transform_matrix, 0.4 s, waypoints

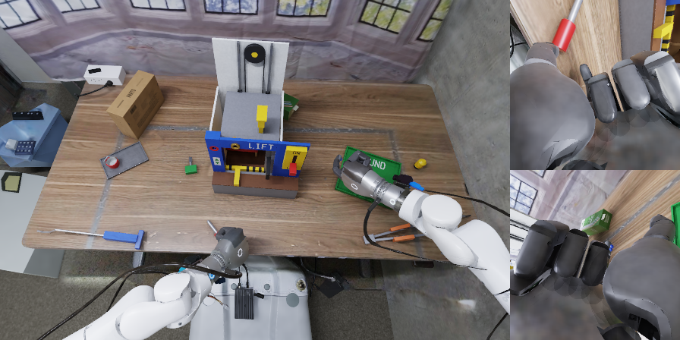R 543 -290 171, 92 -22 -33, -25 -97 -4, 63, tips -62 -122 240, -59 -198 240, -21 -141 139, -5 -146 136, 10 -156 126. L 314 84 56, 49 37 -79, 61 -79 1, 38, tips -48 139 229, -48 187 228, -19 147 133, 2 149 132, 19 156 121. Camera 150 12 880, 44 -1 -90, 1 -100 2
right matrix: 0.316 -0.247 0.916 0.543 -0.118 -0.968 -0.220 -0.290 0.941 -0.038 -0.335 0.171; gripper: 0.063; thumb: -0.062 -0.122 0.240; index: -0.059 -0.198 0.240; middle: -0.021 -0.141 0.139; ring: -0.005 -0.146 0.136; little: 0.010 -0.156 0.126
left matrix: 0.623 0.607 0.493 0.314 0.481 -0.795 0.370 0.084 0.617 0.007 -0.787 0.056; gripper: 0.038; thumb: -0.048 0.139 0.229; index: -0.048 0.187 0.228; middle: -0.019 0.147 0.133; ring: 0.002 0.149 0.132; little: 0.019 0.156 0.121

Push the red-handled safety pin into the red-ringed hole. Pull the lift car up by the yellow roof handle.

right matrix: 0.332 -0.118 0.936 0.531 -0.175 -0.983 -0.062 -0.206 0.927 -0.143 -0.347 0.308; gripper: 0.066
left matrix: 0.623 0.607 0.493 0.314 0.481 -0.795 0.370 0.084 0.616 0.006 -0.787 0.056; gripper: 0.041; thumb: -0.048 0.140 0.229
